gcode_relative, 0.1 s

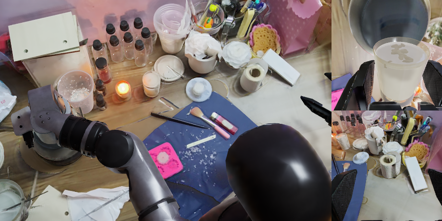R 230 -274 178, 88 38 -29, 39 -92 -5, 82. L 373 277 128, 19 -3 -98, 98 -3 19, 49. Camera -43 183 987, 38 -14 -91, -35 -94 0

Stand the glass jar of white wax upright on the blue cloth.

T2 G91 G1 X-0.5 Y-0.1 Z5.2 A1.9 B0.0 C0.2 S7.1
